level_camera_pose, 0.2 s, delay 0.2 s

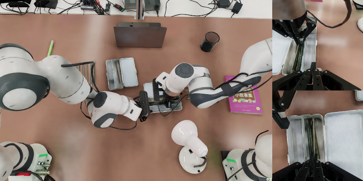R 170 941 339, -8 100 0, -5 0 100, 5. L 86 926 273, 66 75 7, 10 1 -99, 0. Camera 965, 1 92 39, 100 -1 0
R543735335492600500495500600005 L521731318566575507510501401000

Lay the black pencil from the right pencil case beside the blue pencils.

R549718335492600499495500600000 L521733317565576506510500401000
